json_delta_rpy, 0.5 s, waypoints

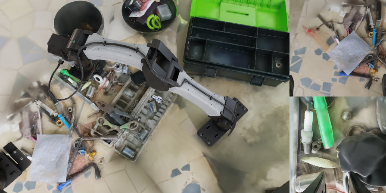R 454 -18 56, 11 5 -99, 35 -93 -1, 26. L 276 320 320, 46 0 -89, 3 -100 2, 98. Camera -3 106 1023, 24 -22 -94, -67 -74 0

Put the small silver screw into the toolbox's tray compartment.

{"right": {"position": {"x": 1.2, "y": 0.6, "z": 0.3}, "rotation": {"roll": 0.1, "pitch": -0.1, "yaw": 0.0}, "grip": 0.15}}
